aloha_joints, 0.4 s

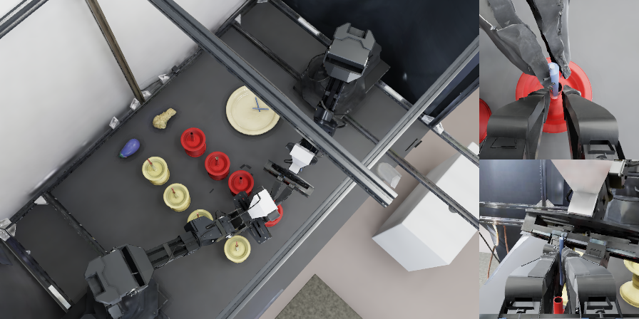R joints 22 13 49 13 -63 -7, -133 -11 180, -17 98 2, 98 17 1, 3. L joints -17 10 28 -1 10 1, -135 -2 106, -19 -64 -74, -96 28 0, 10. Camera -250 230 1462, 20 -20 -96, -72 -69 0
[-0.295, 0.171, 0.483, -0.022, 0.180, 0.025, 0.16, 0.377, 0.219, 0.848, 0.223, -1.093, -0.118, 0.05]

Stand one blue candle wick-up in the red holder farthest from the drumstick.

[-0.295, 0.171, 0.483, -0.022, 0.180, 0.025, 0.00, 0.381, 0.226, 0.867, 0.217, -1.092, -0.113, 0.00]
